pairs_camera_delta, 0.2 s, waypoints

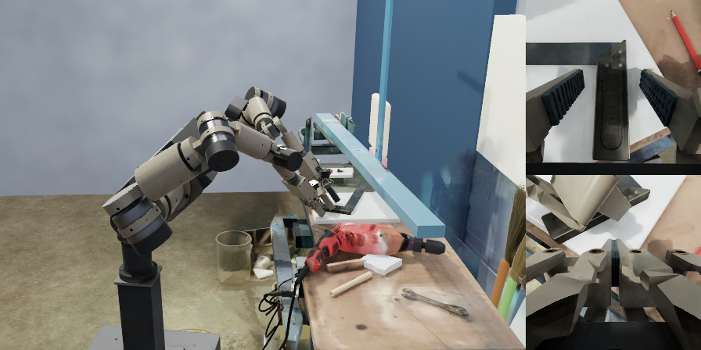R 183 118 1859, 52 59 62, 59 28 -76, 0. L 232 92 1905, 57 82 7, -36 32 -87, 58. Base. Camera 782, 0 -94 -34

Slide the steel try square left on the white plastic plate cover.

R: position x=+0 y=+0 z=+0 rotation rx=-0.1 ry=+0.0 rz=+0.1 | L: position x=+0 y=-2 z=-1 rotation rx=+0.0 ry=+0.2 rz=+0.1 grip=-1 | base forward=+0 left=-1 turn_left=+0.0
